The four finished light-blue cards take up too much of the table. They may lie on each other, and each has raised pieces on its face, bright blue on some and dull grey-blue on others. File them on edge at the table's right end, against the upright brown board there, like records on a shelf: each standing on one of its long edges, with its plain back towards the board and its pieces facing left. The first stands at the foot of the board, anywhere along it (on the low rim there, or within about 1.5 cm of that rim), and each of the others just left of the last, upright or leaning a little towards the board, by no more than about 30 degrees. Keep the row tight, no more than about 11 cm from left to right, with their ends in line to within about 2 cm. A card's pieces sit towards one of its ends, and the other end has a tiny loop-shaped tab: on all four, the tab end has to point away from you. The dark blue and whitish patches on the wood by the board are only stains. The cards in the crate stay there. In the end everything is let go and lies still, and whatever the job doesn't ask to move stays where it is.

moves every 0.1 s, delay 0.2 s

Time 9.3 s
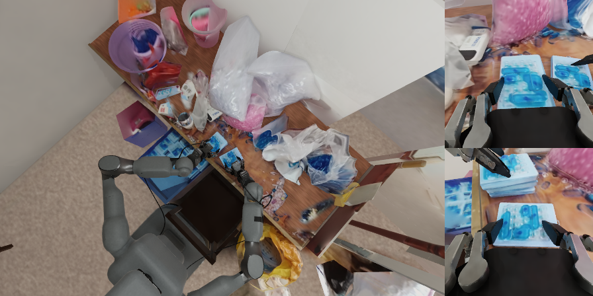C582 R512855286465570562587499550083e537782150 L490846307550570551572500430077e361782264

R511481489497499498490 L508490493
R516476485497498496490 L514487491
R523478481497498495490 L519488486501502499490
R523483479496498496490 L519489487
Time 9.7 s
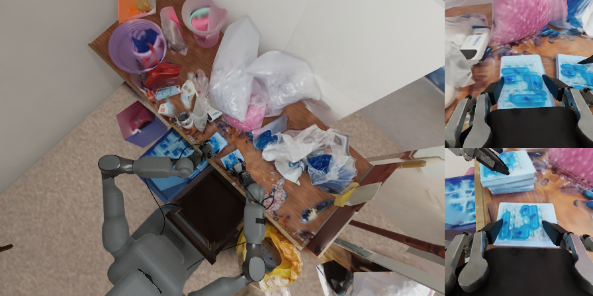C582 R516852282466573559586500550083e538779148 L490845306549571551572500431077e362781265

R523487478495499496490e508475491 L519491487500502498490
R524488478495499495490e507474492 L519491486
R524489477495498494490 L519491488501502499490
R524490477494497495490 L520491487
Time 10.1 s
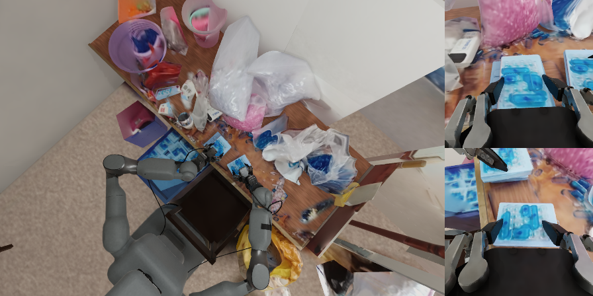C582 R526847272470579553586498552083e542771144 L496843300550571550571500429077e368782266

R523491478494498495490 L519492488501502499490
R526491479494499494490 L518494488
R526491477494498494490 L518494488500501498490
R525491478494498494490 L519494487500502498490e515497502
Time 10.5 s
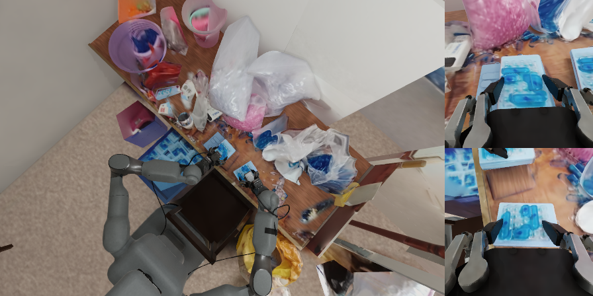C582 R536846262475586544584497554083e544763141 L503842295551571549569501427077e373783267

R526492478494498494490 L517495488e515496502
R526493478494498495490 L518494489501502499490
R526492478494498494490 L518495487
R527492477493498494490e499479499 L518495488501502499490
